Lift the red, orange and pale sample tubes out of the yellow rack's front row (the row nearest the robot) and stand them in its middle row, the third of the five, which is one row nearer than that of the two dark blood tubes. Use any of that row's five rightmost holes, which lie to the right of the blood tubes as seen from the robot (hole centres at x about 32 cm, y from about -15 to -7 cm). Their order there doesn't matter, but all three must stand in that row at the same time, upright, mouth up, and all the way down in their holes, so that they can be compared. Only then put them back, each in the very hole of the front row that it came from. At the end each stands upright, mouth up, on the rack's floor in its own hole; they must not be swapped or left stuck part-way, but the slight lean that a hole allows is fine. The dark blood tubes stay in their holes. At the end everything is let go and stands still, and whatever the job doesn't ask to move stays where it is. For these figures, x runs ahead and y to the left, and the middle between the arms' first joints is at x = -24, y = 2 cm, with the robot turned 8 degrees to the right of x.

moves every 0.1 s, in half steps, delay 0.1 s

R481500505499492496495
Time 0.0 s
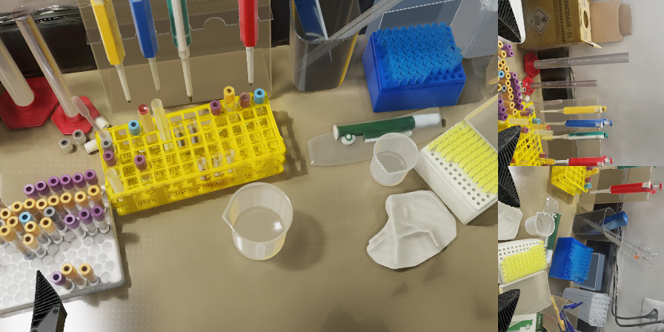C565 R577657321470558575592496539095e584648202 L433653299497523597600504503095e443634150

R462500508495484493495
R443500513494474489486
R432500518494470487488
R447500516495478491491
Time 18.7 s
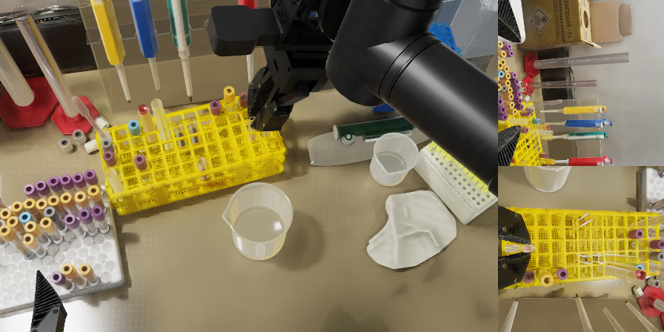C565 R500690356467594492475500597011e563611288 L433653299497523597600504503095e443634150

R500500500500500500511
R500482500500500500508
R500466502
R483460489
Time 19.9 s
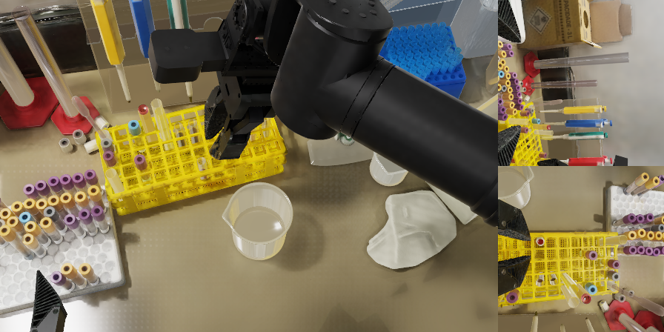C565 R486685343467594492475499597021e563613286 L433653299497523597600504503095e443634150

R486508486
R493510493
R498514498e499494504
R498514498e499494504
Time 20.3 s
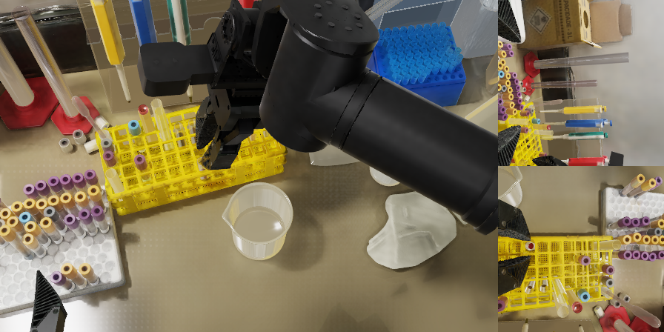C565 R483687340467594492475500597021e562615286 L433653299497523597600504503095e443634150

R504508503
R502508502
R500510500
R498512498
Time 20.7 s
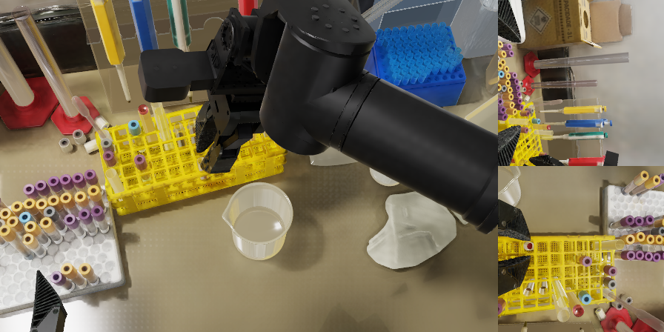C565 R483689341467594492475499597021e562614286 L433653299497523597600504503095e443634150

R500506498
hold
hold
hold
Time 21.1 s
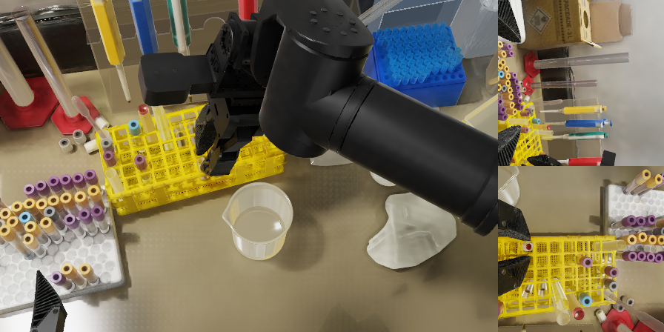C565 R483690340467594492475499597021e562615286 L433653299497523597600504503095e443634150

R500500500498500500487
R500500500498500500487
R498496500500500500490
R498494500
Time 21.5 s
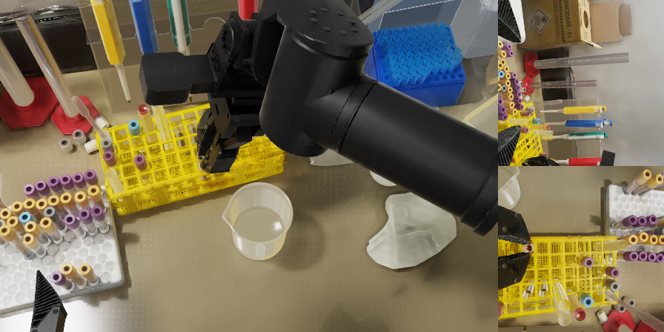C565 R483690340467594492475500597011e561615286 L433653299497523597600504503095e443634150

R498484502
R497474504
R497456506
R497444506
